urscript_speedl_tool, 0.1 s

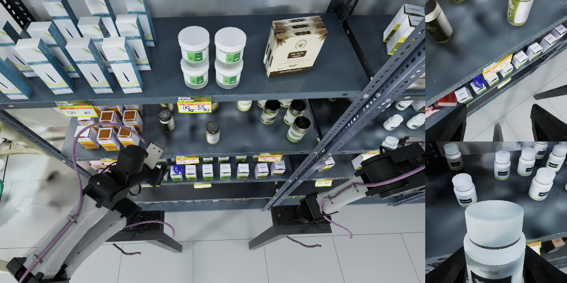R 667 788 393, 13 46 88, 99 -1 -14, 45. L -183 750 319, 37 72 59, 85 0 -53, 57. Camera 905, 0 88 48, 100 0 0

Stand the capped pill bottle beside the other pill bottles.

speedl(in_tool([-0.007, 0.005, 0.014, 0.00, 0.04, -0.02]), a=5) # right
rq_move(165) # right
speedl(in_tool([0.003, -0.002, 0.002, 0.04, -0.01, -0.02]), a=5) # left
rq_move(92) # left
